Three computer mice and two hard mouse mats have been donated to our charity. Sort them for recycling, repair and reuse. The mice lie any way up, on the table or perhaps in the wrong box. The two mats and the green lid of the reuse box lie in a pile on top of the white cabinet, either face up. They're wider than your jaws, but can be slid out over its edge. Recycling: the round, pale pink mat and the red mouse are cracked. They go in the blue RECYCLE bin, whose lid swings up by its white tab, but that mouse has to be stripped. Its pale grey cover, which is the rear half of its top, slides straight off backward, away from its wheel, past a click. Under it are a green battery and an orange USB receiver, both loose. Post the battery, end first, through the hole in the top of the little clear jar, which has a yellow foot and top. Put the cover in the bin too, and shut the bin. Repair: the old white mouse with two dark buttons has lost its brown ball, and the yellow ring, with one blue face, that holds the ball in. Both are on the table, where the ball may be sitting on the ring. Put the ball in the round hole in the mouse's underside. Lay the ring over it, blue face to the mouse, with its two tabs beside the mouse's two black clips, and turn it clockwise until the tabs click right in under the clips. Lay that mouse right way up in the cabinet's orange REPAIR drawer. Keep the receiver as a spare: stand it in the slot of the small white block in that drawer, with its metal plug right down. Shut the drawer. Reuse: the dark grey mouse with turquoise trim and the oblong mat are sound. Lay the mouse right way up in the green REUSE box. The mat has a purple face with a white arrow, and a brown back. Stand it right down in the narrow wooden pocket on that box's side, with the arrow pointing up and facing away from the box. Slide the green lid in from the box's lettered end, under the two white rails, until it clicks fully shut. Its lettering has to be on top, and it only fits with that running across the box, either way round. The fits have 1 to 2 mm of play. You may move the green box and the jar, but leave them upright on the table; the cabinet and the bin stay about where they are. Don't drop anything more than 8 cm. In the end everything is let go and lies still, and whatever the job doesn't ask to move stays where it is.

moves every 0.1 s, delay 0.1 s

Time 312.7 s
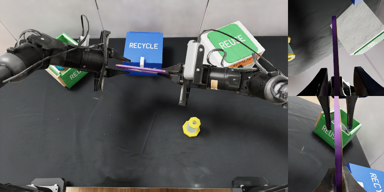C564 R509627330409528531515452587004 L486628335580557518515452586026

L499504497
L499503498
L500502499
hold
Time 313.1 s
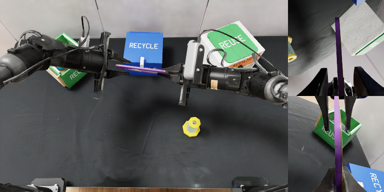C564 R509627330409528531515452587004 L486628334580558518515452586026

L500500499500500499475
L500500499500500499475
L500500500500500500490
hold
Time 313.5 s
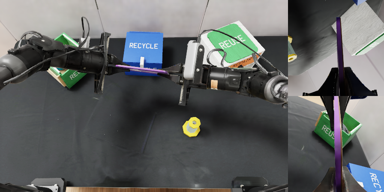C564 R509627330409529531515452586004 L486629334580557518515452586004

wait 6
R500499500500501500521
R500499500500501501521
R500500500500500500514
hold
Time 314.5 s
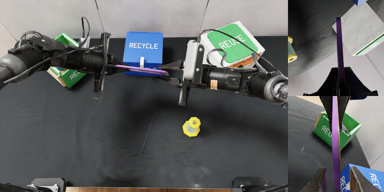C564 R509627330409528532516452586024 L486629334580558518516452586004

hold
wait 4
R511497496
R522495493
R530492489
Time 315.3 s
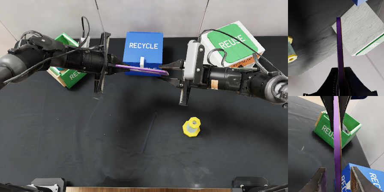C564 R510627330410529532515452586024 L486629334580558518515452586004

R532490485
R521493487 L491497502503502504497
R509497491 L481496504507503510497
R502499495 L471493506510504515497
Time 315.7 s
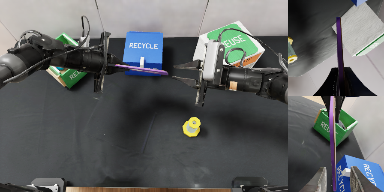C564 R520624328410529532515451586024 L485629335578560518519450585004

R500499496 L464491507512504519497
R500499495 L461489507512503520497
R500499495 L460489506512502521497
R499500496 L458489506511502522497
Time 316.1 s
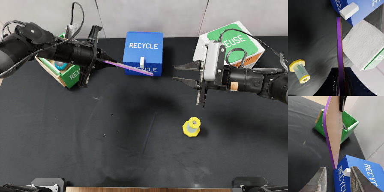C564 R520624327410528532515451586024 L475626338566571523531445578004

R500500498 L457489507510501522497
L456489508509500522497
L455489508509499523497
L455489508509499523497
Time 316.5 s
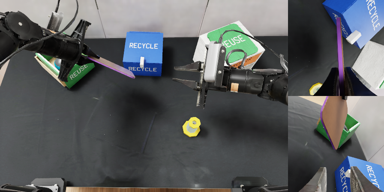C564 R519624326409528531515452586024 L462623340548582530546447571004

L454488509509498523497
L453487509508497524497
L452487509507496524497
L451487509507495524497
